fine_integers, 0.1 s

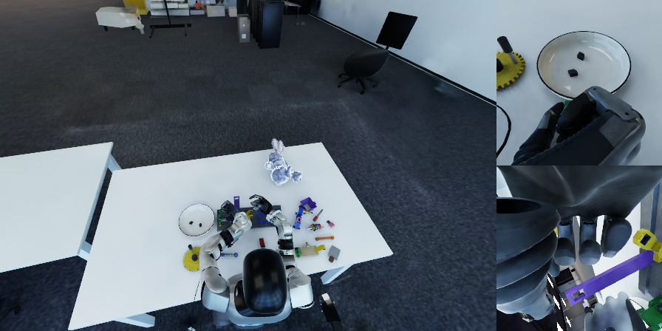R 395 1 161, 7 88 46, -94 -9 33, 25, tips 6 -78 135, 6 -116 133, 13 -77 86, 27 -80 86, 39 -82 70. L 373 152 78, -6 82 -57, 100 6 -1, 35, tips 7 69 135, 3 118 134, 10 78 85, 25 81 82, 38 84 71. Camera -129 50 1011, 66 -4 -75, -4 -100 2
39515,85,16118,-6583,10607,16563,2531,603,-7754,13464,579,-11555,13284,1294,-7663,8635,2749,-7951,8622,3944,-8232,7013,37258,15246,7781,-15850,-16694,-8180,3474,700,6947,13537,297,11754,13404,1026,7799,8548,2459,8067,8158,3824,8399,7082

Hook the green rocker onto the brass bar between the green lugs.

39516,83,16115,-6576,10616,16568,2849,612,-7787,13452,585,-11517,13274,1293,-7664,8632,2751,-7951,8631,3944,-8232,7013,37353,14543,7774,-14900,-15761,-9146,0,688,6907,13550,299,11744,13403,1024,7800,8543,2459,8067,8158,3823,8401,7077
